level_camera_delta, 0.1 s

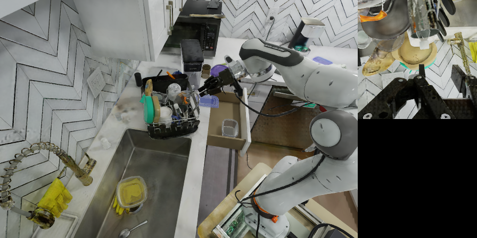R 110 602 697, -84 52 -16, 8 -18 -98, 42. Camera 872, 0 76 65, 100 0 0

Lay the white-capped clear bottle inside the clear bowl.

R443541502509486508509
